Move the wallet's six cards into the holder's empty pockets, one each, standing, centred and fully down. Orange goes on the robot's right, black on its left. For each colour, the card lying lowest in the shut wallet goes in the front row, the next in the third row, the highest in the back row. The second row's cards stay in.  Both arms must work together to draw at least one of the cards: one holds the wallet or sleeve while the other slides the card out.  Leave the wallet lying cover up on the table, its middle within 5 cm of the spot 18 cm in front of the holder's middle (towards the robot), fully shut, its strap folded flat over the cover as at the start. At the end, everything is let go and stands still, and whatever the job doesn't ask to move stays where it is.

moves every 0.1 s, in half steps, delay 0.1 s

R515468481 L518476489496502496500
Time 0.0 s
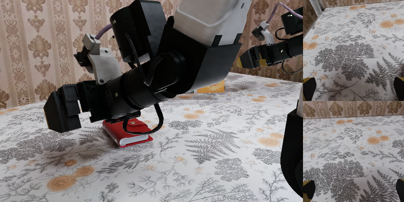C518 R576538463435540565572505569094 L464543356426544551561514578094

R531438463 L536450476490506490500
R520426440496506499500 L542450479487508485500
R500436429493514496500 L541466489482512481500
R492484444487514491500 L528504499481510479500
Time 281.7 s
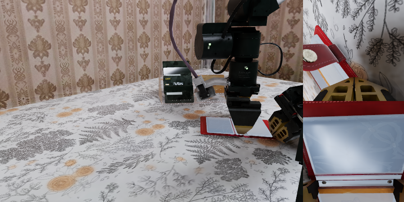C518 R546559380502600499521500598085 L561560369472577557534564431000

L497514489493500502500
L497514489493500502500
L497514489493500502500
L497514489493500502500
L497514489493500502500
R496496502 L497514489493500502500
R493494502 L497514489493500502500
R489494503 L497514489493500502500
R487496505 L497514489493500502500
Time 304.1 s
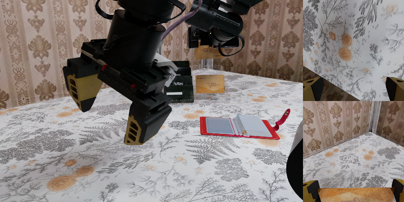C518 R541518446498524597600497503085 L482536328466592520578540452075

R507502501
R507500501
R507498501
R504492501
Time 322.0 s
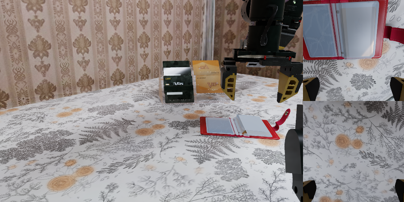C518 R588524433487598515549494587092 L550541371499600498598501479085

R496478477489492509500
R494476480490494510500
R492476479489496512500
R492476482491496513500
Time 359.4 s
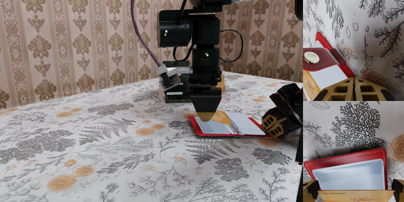C518 R527553382504600498518501598084 L558559372462575554543566438000

R495500506 L509514484490504496500
R497498506 L509514484490504496500
R499498504 L509514484490504496500
R499500504 L509514484490504496500
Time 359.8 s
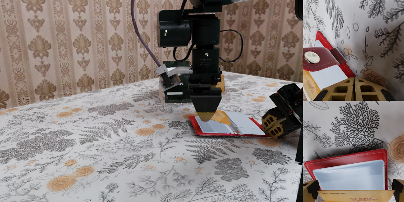C518 R527553382503600499517501599084 L558560372462575554543566438000

L509514484490504496500
L509514484490504496500
L509514484490504496500
L509514484490504496500
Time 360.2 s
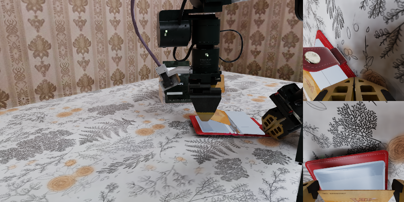C518 R527553383503600500517499599084 L558559373462575554543566438000

L509514484490504496500
L509514484490504496500
L508514486490504496500
R511500485493502496500 L506514484490502496500
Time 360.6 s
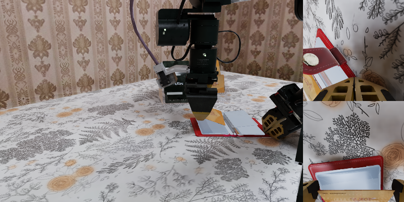C518 R524553385500600503517497599084 L558560373462575554543566438000

R515500473491500495500 L506514484490502496500
R516500471490500493500 L508514486490504496500
R515500475491500495500 L508514486490504496500
R515500478491500495500 L508514486490504496500
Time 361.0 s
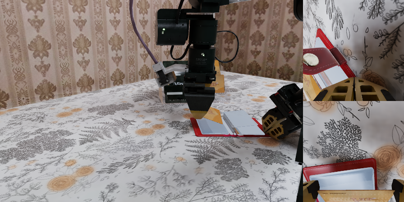C518 R524553387499600504518496598084 L558560373462575554543566438000

R514500483494500495500 L508514486490504496500
R508494488 L508514486490504496500
R504490496 L508514486490504496500
R503490500 L508514486490504496500
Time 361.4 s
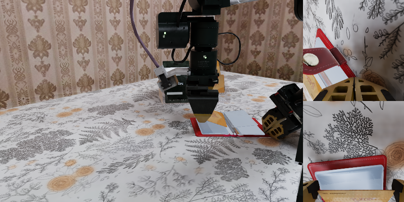C518 R526554384502600500516499599084 L558560373462575554543566438000

R500490503 L508514486490504496500
R499490501 L508514486490504496500
R497492503 L508514486490504496500
R496492502 L508514486490504496500
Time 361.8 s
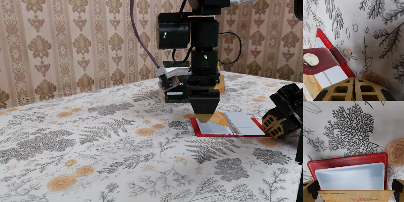C518 R526554384503600500517500599084 L558560373462575554543566438000

R496492502 L508514486489504498500
R496492502 L508514486490504496500
R497496503 L508514486490504496500
L508514486490504496500
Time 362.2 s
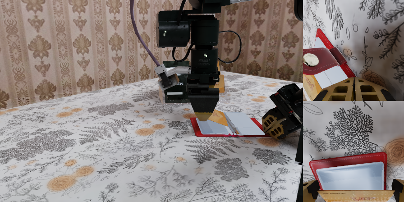C518 R526553384502600500517500598084 L558560373462575554543566438000

L508514486490504496500
L508514486490504496500
R497466503509512508500 L508514486490504496500
R497432503516522515500 L508514486490504496500
R497404509525534523500 L505480472490504496500
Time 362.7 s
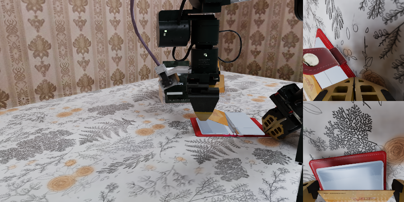C518 R526552384502600501520499598084 L558560373462575554543566438000

R501388514531538529500 L501444457490502496500
R505408527532540527500 L477426440488500495514
R510438539532540524500 L452412437493494496508
R518474555535542519500 L416422438498486496513
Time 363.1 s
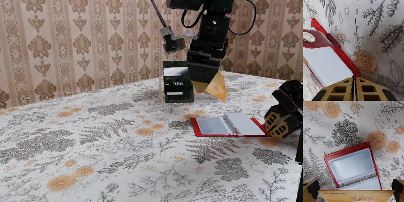C518 R526535384489599512536492593084 L558555367465580549544560433006

R509496561533542520500 L386442435497482497506
R502498562535542524500 L364458431493480499515
R497490562537542531500 L369460433493484499510
R497480562535542535500 L377460438494488497516
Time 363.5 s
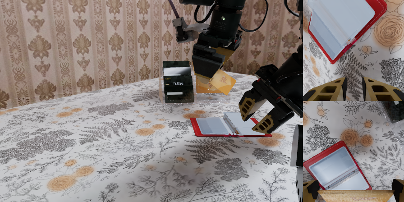C518 R531533391489596527551482584084 L543549358464583543554556437020

R497476565537544537500 L382460439494492497511
R497476565537544537500 L382462439494494497516
R498478567538544535500 L385466439493496499510
R503482568539544534500 L387468439491498497515
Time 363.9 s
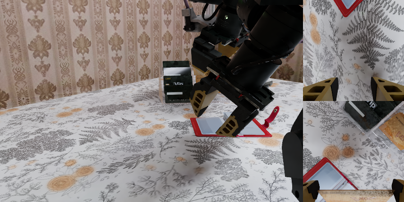C518 R533529400484588545571478567084 L518544346461586533568551446042

R507480569539544534500 L390468442491502497510
R510478572539544534500 L391464447493504496516
R513474572539544534500 L389452457499506499511
R514472570539542534500 L383444468501506501516
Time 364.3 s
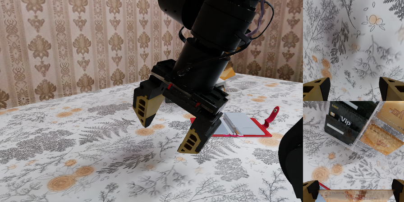C518 R535527407484578561585479549084 L499543333464591521578541453062

R514472573541544532500 L381444469500506503510
R517472576541544532500 L420452486500512506506
R521474577541544530500 L459458503503516508500
R525480575541542524500 L489464515505518510500
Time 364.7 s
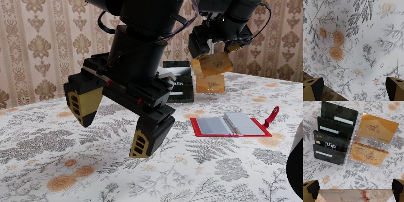C518 R536523415486566574595488528084 L482540326467593517582537457075

R527488574539540520500 L492466514505512510500
R523498576534534513500 L489466512503508511500
R517508579531528507500 L488466510503506511500
R510520580526518502500 L489468509503504511500
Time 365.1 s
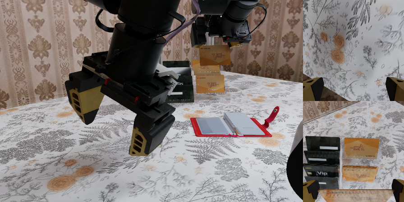C518 R540518424493555583600500509084 L483540327468593519580537453075

R504532581521510495500 L493476505503502508500
R499544581518504492500 L497484503502502507500
R494538579515500492500 L500492500
R491524557514498494500
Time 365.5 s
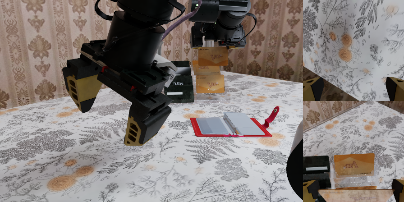C518 R541521434498552586600501501084 L481537328466592521578540452075

R490508534513498495500
R492500514511496497500
R496500510513496495500
R497502509513498495500
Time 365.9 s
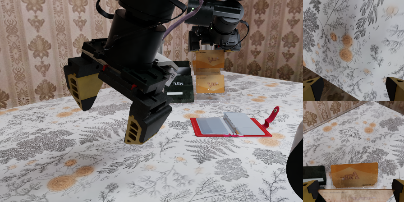C518 R541524441499551586600500501084 L482536328465591521577541452075

R502502510513498495500
R503502508510500495500
R503502506507500495500
R500498503
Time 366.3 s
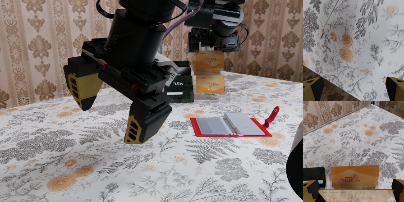C518 R541524442499548588600499502084 L482536328465591521577541452075

hold
hold
R500504500
R500506500
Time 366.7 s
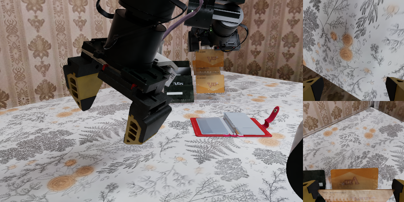C518 R541523442499546589600499502084 L481536328465591521577541452075

R500506500
R500504500
R500504500
R499504499
R499504499
R500504500
R500504500
R500504500
R499504499
R499504499
R499504499
hold
R500518500497498500500
R499532501
R499544501494498500500
R497546500493498499500
R496538499494498500500
R497538500
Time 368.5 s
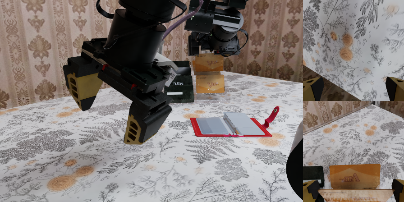C518 R541526442498547588600500502084 L481536328465591521577541452075

R500542500
R499542501
R499542501
R499540501
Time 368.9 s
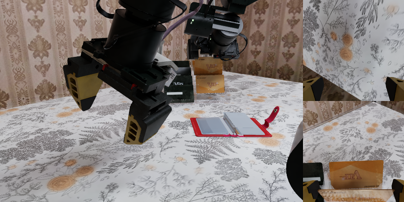C518 R540529442498547588600500502084 L481536328465591521577541452075

R501538501
R503538503496498496500
R503536503
R502530504
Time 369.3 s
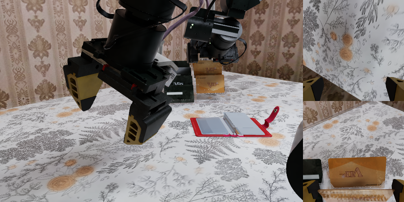C518 R540532442497547588600500503084 L482536328465591521577541452075

R500524503
R502522504
R503522503
R503522503
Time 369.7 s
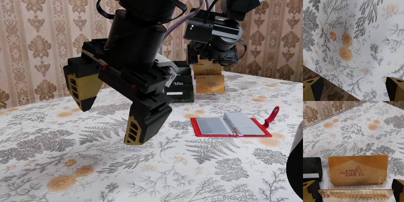C518 R540533442497548588600501503084 L482536328465591521577541452075

R504522504
R503520503
R503514503
R500506500
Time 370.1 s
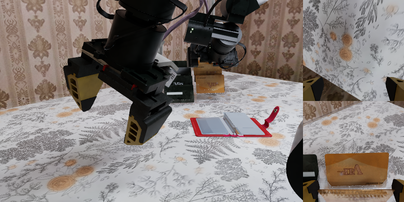C518 R540535442498549587600499503084 L482536328465591521577541452075

hold
hold
hold
R500498500501500499514
